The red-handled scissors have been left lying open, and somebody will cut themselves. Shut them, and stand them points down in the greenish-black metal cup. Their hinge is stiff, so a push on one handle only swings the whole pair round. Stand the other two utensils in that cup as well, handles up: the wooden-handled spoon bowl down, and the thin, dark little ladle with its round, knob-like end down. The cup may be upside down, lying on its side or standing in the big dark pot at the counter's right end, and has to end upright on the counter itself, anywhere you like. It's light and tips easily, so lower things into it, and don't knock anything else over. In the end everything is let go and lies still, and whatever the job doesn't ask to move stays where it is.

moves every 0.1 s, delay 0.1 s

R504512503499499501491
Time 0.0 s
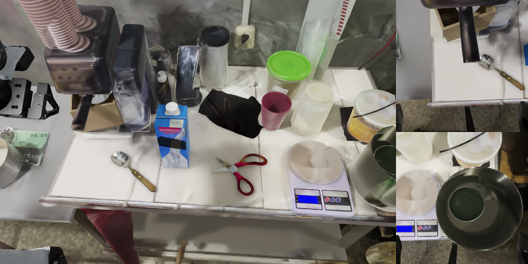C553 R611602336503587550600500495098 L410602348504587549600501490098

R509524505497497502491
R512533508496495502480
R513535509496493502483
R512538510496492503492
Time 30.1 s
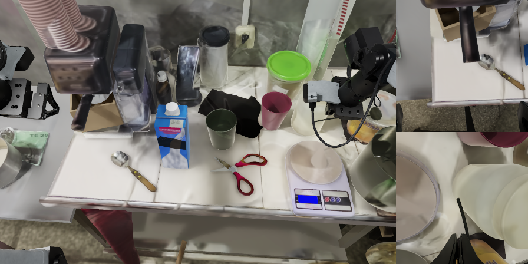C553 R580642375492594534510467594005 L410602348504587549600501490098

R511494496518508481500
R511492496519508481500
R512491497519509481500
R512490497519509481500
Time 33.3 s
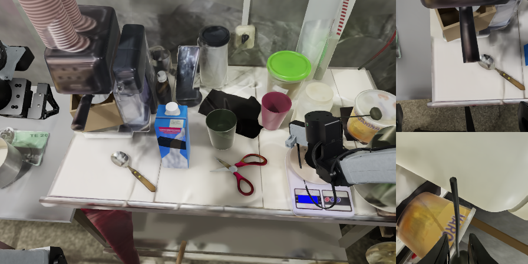C553 R589652377551532580481413547018 L410602348504587549600501490098

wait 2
R502502504
R505504509
R507506512
R506506513
R503504511
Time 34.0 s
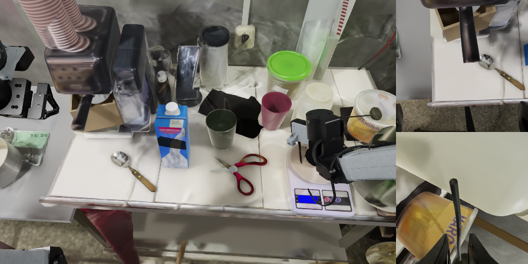C553 R591653379553532579483413547018 L410602348504587549600501490098

R500503509500496500500
R500502508500496500500
R500503509500497500500
R501505510499497500500
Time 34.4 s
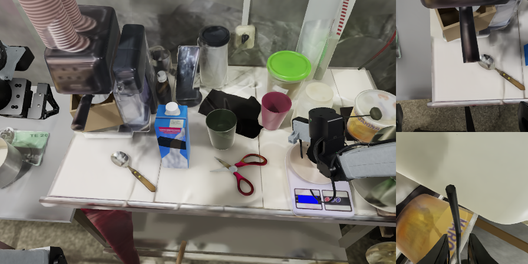C553 R593654381553531579483413546018 L410602348504587549600501490098

R501504510500497500500
R500502508500497500500
R498501505499497500500
R497501504499497500500
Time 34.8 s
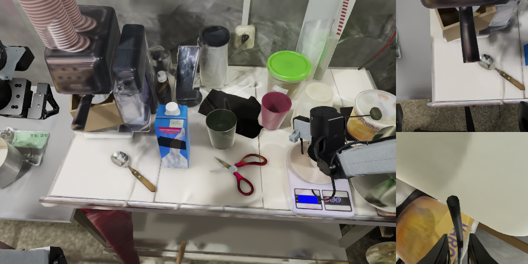C553 R594655383553531579483413546018 L410602348504587549600501490098

R497501504500497500500
R498502503
R498502503
R498502502
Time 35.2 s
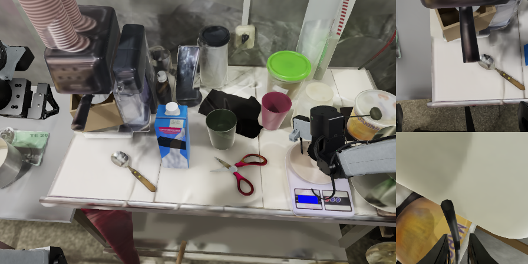C553 R594654383552531580482413546018 L410602348504587549600501490098

R498501501
hold
hold
hold
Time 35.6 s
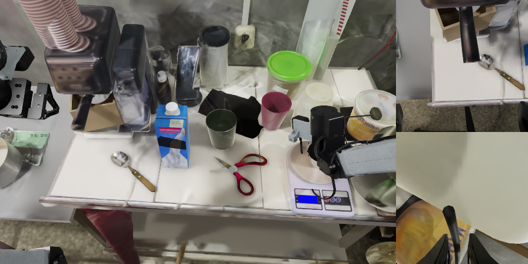C553 R593655384550532580482413546018 L410602348504587549600501490098

hold
R501501500499500500482
R500501500499500500482
R500500500500500500496
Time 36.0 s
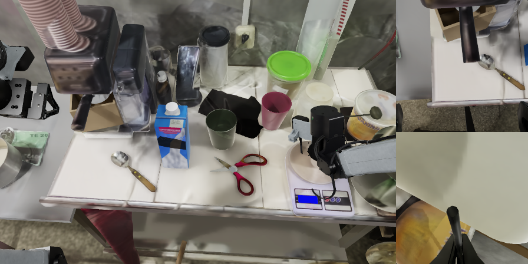C553 R593655384550532581482413546005 L410602348504587549600501490098

R501500499
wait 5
R499490496
R498480493
R495466490
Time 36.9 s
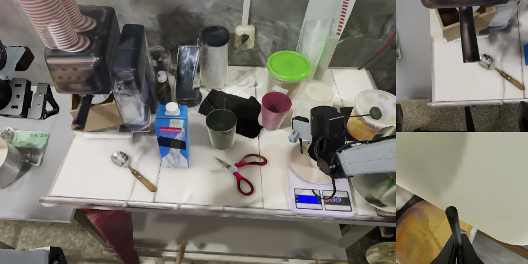C553 R593655383550533580481414548005 L410602348504587549600501490098

R492452490504501502496
R479444490507501509496
R465440491510501515496
R453440492514501522496
